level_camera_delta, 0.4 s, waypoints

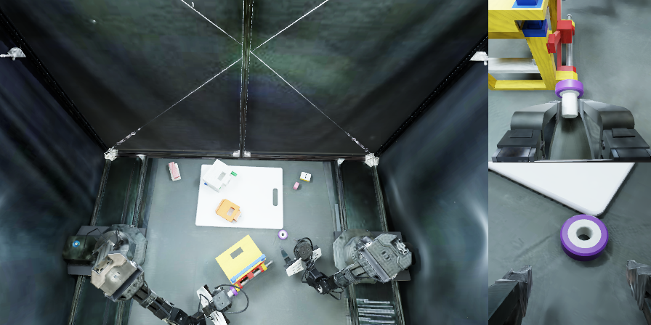R 206 1217 209, -44 51 74, 86 1 50, 58. L -26 1233 27, 62 65 44, 58 0 -81, 19. Camera 1254, 2 91 42, 100 -3 0

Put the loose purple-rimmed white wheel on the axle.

R499509517501502499499 L500500500500500500481
